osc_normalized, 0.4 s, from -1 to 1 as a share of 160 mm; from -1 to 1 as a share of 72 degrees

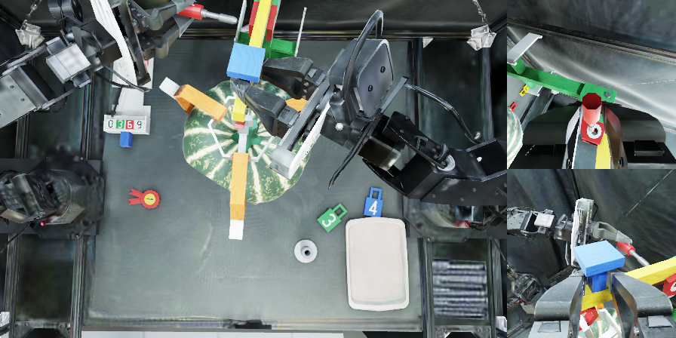R 138 9 487, 52 84 -13, 82 -54 -20, 18. L 259 94 414, 64 -71 -29, 34 -7 94, 17. Camera 0 -2 853, 9 0 -100, 1 -100 0

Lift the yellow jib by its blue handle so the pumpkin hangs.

[-0.004, 0.014, -0.051, 0.000, 0.000, 0.000, 0.88, -0.002, 0.001, 0.003, 0.000, -0.003, 0.001, 0.94]
